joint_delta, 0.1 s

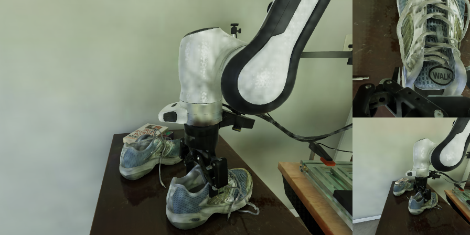R joints 9 10 -13 -148 3 155 -40, 434 -34 69, -3 -1 -100, -56 83 1, 88. Camera 468 382 393, 6 -94 -34, -100 -6 0

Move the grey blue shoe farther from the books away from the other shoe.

R495498507491516521477501
